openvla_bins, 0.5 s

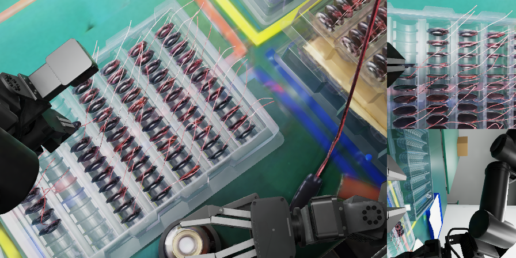R -1 140 694, -99 12 0, -12 -96 25, 36. L -196 0 833, 21 9 97, 60 77 -20, 3. Camera 884, 0 -26 -97

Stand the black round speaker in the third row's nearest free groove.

128 128 128 128 128 128 88 128 130 138 128 128 128 0
